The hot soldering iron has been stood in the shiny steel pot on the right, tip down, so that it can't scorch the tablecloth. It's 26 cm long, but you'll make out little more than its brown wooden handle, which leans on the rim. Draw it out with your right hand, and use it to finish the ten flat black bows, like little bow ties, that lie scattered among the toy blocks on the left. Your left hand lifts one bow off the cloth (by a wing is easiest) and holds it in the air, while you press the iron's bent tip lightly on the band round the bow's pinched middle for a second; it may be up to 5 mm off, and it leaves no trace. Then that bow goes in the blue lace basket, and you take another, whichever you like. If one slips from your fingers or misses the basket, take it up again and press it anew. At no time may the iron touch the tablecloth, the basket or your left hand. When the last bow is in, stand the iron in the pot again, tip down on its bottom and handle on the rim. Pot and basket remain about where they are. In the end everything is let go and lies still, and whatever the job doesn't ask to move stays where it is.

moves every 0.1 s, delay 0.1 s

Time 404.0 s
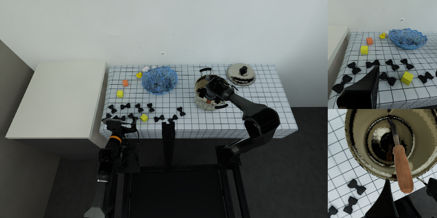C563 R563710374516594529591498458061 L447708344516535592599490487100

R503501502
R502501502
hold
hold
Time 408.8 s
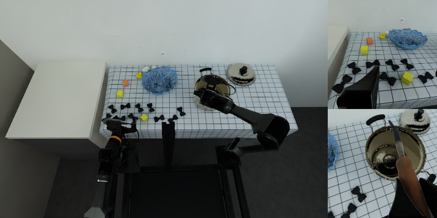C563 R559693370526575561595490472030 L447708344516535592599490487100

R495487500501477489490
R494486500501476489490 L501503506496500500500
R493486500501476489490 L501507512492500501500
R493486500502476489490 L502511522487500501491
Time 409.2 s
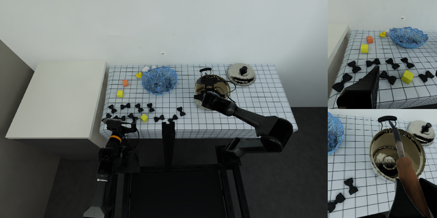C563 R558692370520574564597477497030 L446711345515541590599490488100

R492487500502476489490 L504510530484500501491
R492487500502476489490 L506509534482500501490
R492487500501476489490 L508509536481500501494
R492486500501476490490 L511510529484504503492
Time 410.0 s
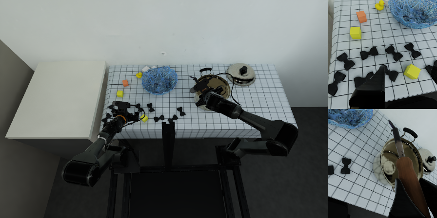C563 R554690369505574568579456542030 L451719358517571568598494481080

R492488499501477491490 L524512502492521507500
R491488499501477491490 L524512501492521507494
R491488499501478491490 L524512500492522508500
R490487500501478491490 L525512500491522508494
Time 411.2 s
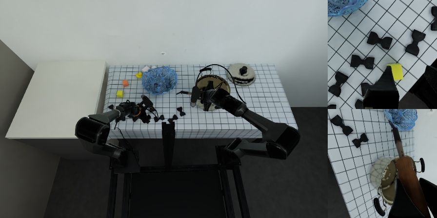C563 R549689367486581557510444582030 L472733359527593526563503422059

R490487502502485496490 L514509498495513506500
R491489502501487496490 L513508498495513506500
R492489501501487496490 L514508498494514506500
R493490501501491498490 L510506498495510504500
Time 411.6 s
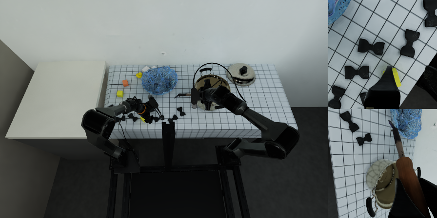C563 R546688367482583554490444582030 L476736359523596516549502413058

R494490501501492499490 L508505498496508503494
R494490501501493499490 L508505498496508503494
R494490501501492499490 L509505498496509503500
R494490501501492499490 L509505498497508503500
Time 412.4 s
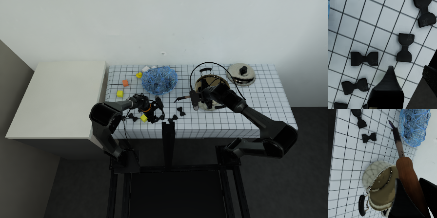C563 R545687367480585550474447580030 L481738359520598507536500407053

R496490501 L502501498
R496490502 L502501498
R496491502 L502501498
R496491502502499503490 L503501498
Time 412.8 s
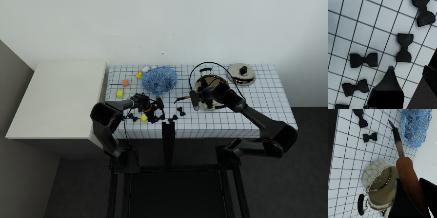C563 R545687367480585549473447580030 L481738359519598507534500406053

R497492501 L502500498
R498494501
R498495501
R499497500
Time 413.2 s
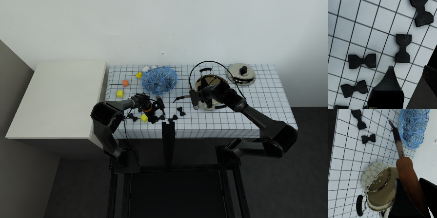C563 R544686367479584550473446580030 L481739358519598506533499406053

R500498500
hold
hold
hold
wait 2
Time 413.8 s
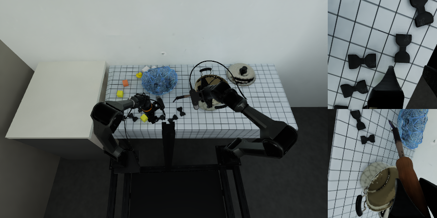C563 R544685367478584550473446580030 L481738358518598506534499406053

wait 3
L503509502501500500500
L506516503502500500500
L506518503503501500500
L504518503
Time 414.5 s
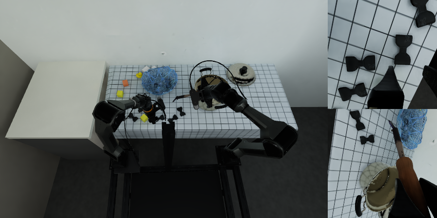C563 R544685367478584550473445579030 L482741359518598506533499406053

L502516501
L500515500
L500513499
L500512499
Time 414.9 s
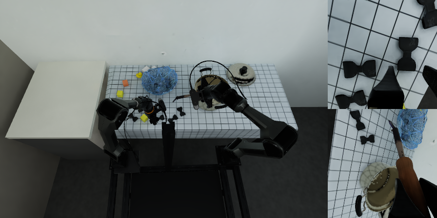C563 R544685367478584550473445579030 L483746359518598507533501406053

L500510499
L500508499
L500508498
L500506498
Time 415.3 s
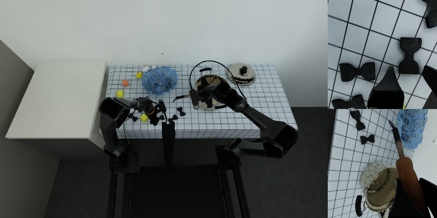C563 R544685367478584550473445579030 L483748360518598507533501406053

L499505498
L499504498500500499495
L499503498500500499495
L499503498500499499495
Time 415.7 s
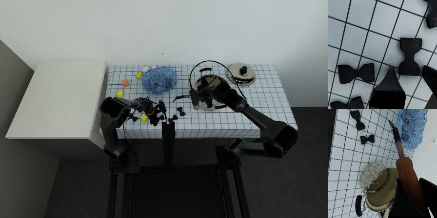C563 R544685367478584550473445579030 L484749359518598507532501405050

L498502499
L498502500500499500495
L498501500
L499501500500500500495
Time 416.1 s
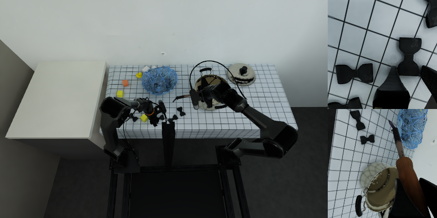C563 R544685367478584550473445579030 L484750359519598507533501406044

hold
L500500500500500500460
L500500500500500500460
L500500500500500500468
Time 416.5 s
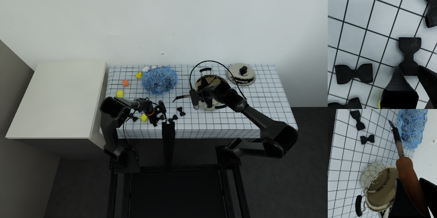C563 R544685367478584550473445579030 L484750359519598507533501405033

L500500500500500500468
L500500500500500500468
hold
L499490500500498500490
L499480500499497500490
L499471502497490499490
L498465505495484498490
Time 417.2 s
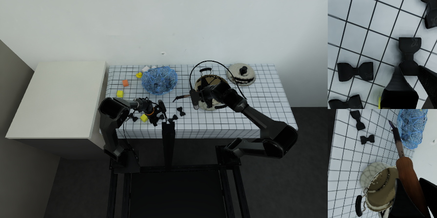C563 R544685367478584550473445579030 L483746359519598507536500407033

L497464510494478497490
L495465513493476497490
L493468518493476497490
L491471521493476497490
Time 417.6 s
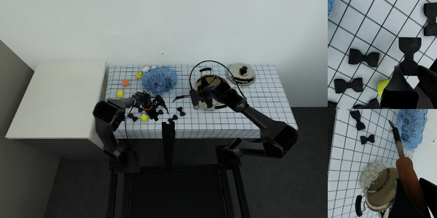C563 R544685367478584550473445579030 L482738362520598505555493417033

L489474525493477497490
L488476527493476496490
R490498506 L488478528493476496490
R480496513501499500490 L488481527492476496490
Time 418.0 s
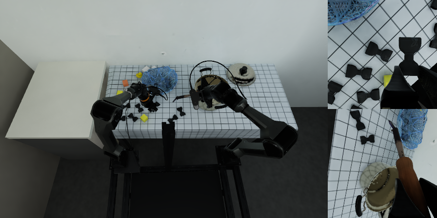C563 R544685367478584550473445579030 L478730371522597504577485438033

R469493520502498500490 L490484522493480497490
R464493524503498500490 L493486517494483498490
R463493525503498500490 L495488514495487498490
R462495525504498500490 L496490511496490498490
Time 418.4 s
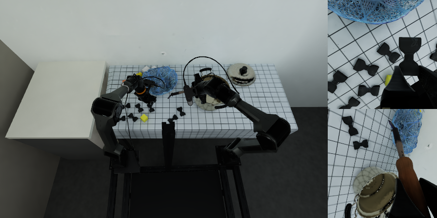C563 R534683374476582552472443578030 L475726378524597502587480455033

R463496524504498500490 L497492508497492498490
R466497521503498500490 L498493506497494499490
R477498513 L500494504498496499490
R481501509 L500495502
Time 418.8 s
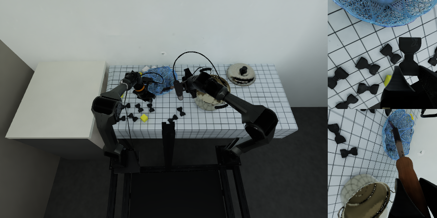C563 R524682380475581553470441575030 L474725380525597502590478461033

R482504506 L500496501
R481506506 L501496501
R483506505 L501496501
R486504505 L501496501
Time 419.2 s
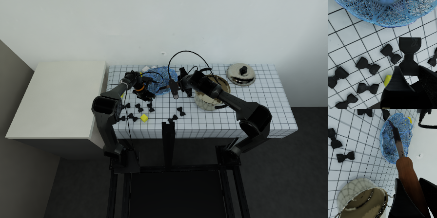C563 R519683382475581553470441575030 L474725380525597501590478462033

R487503504 L501496501
R488503503 L500497501
R488504503
R488504503
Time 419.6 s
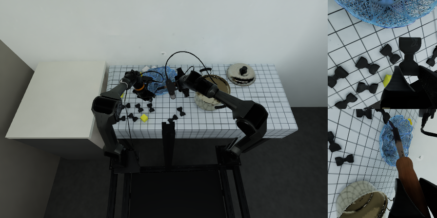C563 R516685383475581553470442575030 L474724380525597501590477463033

R490503502
R493501502
R495500502
R496500502
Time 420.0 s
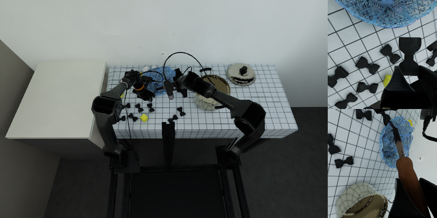C563 R515686383475581553470442575030 L474724381525597501590477463033

R496500502
R496500501
R497500501
R498499500
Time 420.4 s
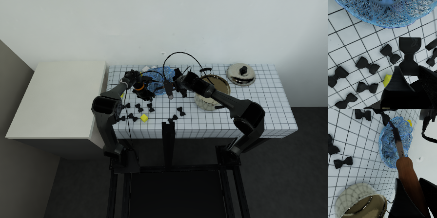C563 R514686383476581554470441575030 L474724381525597501590477463033

hold
hold
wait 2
R496505496
R493509493
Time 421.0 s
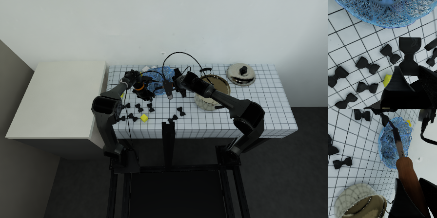C563 R513686383475580554470441575030 L474724381525597501590477463033

R492512491
R495514492
R498514494
R500513496
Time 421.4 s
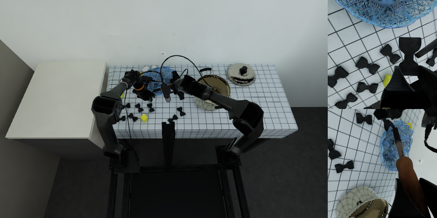C563 R511688381475580554470440574030 L474724381525597501590477463033

R501510497
R501510498
R502510497
R502511497
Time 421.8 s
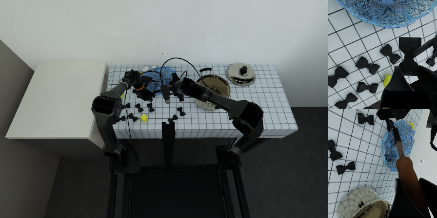C563 R511691380475580554470440574030 L474724381525597501590477463033

R502509497
R502507498
R503506498
R503506498
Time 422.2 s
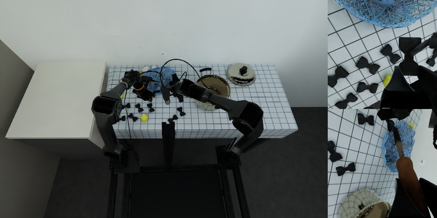C563 R510692380474580555471440574030 L474724381525597501590477463033

R503506497
R503506497
R503505498
R503504498
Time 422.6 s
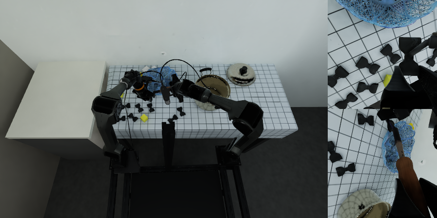C563 R510692380474580555471439574030 L474724381525597501590477463033

R503504498
R503504498
R503503498
R503503499
R503503499
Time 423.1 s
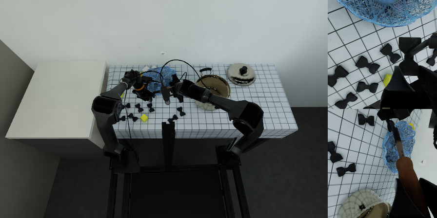C563 R510692380474580555471439574030 L474724380525597500590477463033

R503502499
R502502499
R502502500
R502502500
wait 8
R506491501
R511481503
R524476500500501500490
R534472497500504501490
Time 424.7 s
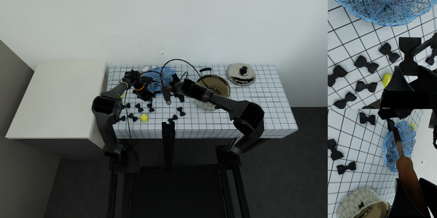C563 R513690379475581553468441574030 L474724380525597500590476463033

R540470495501505502490
R523472499503505506490
R519469498504506508490 L499502499
R523468496504507508490 L499502499
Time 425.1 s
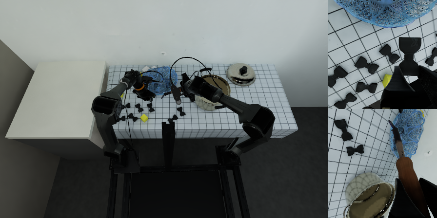C563 R525688377482584552466445577030 L474724380526597501590476463033

R531467494503508508490 L499502499
R523471497504507507490 L499502499
R523471496504507507490 L502502506501501501490
R526471495504508507490 L505502513502502502490
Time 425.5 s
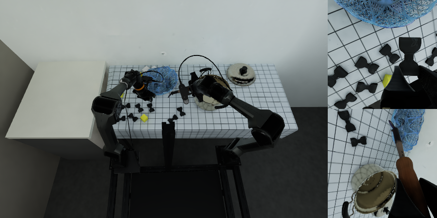C563 R536682374485584552471446579030 L474724381525597501590477463033

R533468493504509507490 L508503519504502502490
R524472496504508507490 L507504515503502502490
R524472496504508507490 L512505520504503503490
R527472495505508507490 L516505528505504504490
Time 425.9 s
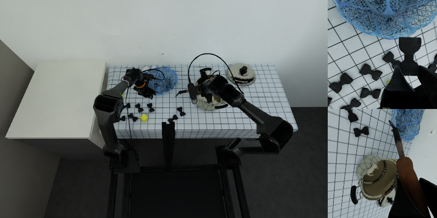C563 R546678371489584553475446580030 L475724386524597505590480461033

R533469493505509506490 L519505535506505504490
R524473495505507506490 L515504526505504503490
R525476495505507506490 L515505526505504503490
R528477494505508506490 L516506530505504504490
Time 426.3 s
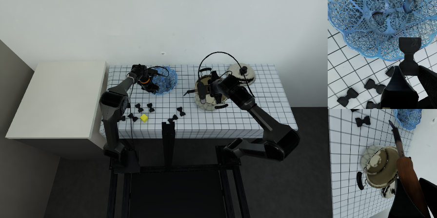C563 R556674367492584553481446582030 L479725397520597511589486456033

R535476493505509506490 L519507536507505504490
R526479495505507506490 L515506525505504504490
R526485495505507506490 L514510522504504504490
R529491494506508505490 L515514524505504504490
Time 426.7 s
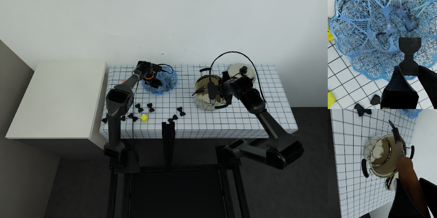C563 R567671364496585553486447584030 L483726408517597518587494451033

R535494493506509505490 L516517528506505504490
R525491497507507505490 L513514520505504503490
R523492499507506505490 L513519520506504504490
R522494500508507505490 L513523520506504504490
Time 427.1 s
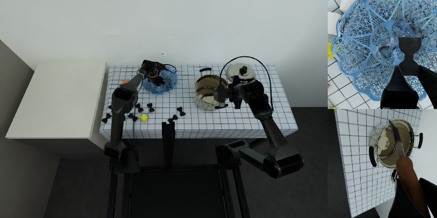C563 R579674359500586551492449586030 L487731416514596523585500447033

R523495500509507504490 L514526521506505504490
R514491504509505504490 L511520514504504502490
R509488506510504504490 L509517510504503502490
R507486508510504504490 L509515509504503501490
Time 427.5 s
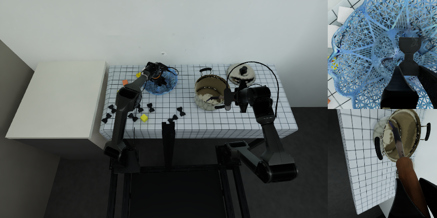C563 R586677357501586550495450586030 L489738422512595528583506445033

R506486508510504504490 L509514509504503502490
R505486508509504503490 L509514507503502501490
R504485509509504503490 L508511505
R502484509510504503490 L507510503
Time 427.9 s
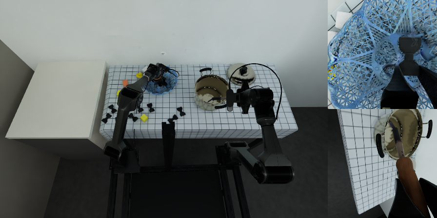C563 R588678356502587550496450587030 L490742425511595531582509443033

R500483510510504503490 L507510502
R499483510510503503490 L507510502
R499483511510503503490 L507511502
R499483511510503503490 L506509501
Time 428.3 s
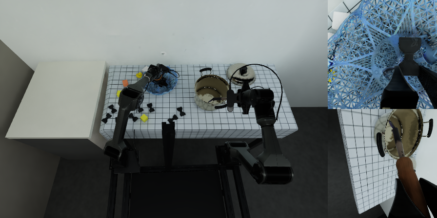C563 R589678356502586551497449586030 L490744425511594531582509443033

R499485509508503503490 L506505500500501500519
R500488506505503502490 L506503499500501500519
R500493503503502502490 L506502499500501500516
R500497501 L505503499
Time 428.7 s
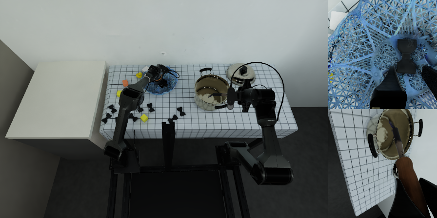C563 R588675358501583556500444583030 L491745426511594531582509443049

L505503498
L504503498
L503502499
hold
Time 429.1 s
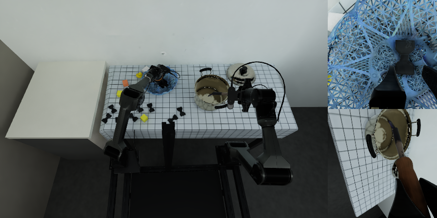C563 R588674358501582557501443582030 L492746426511594531581509443050

hold
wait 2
L501489495500501500500
L501479489499502501500
L503463479498504501500
